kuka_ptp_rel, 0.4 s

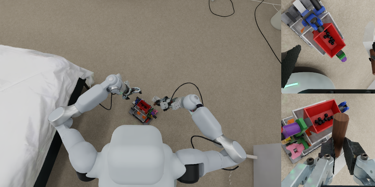R joints -45 34 -2 104 -5 10 -55, 405 -123 288, 18 69 -70, 84 26 47, 16. L joints 4 -51 34 -97 -159 24 -71, 448 26 311, 2 -43 -90, 29 -86 42, 101. Camera 43 -14 1495, 34 0 -94, 1 -100 0

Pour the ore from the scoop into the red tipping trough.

R: PTP_REL {A1 -3.11, A2 -0.12, A3 -0.25, A4 -2.28, A5 -10.45, A6 4.45, A7 6.93}
R: GRIP(0.4)
L: GRIP(101.0)
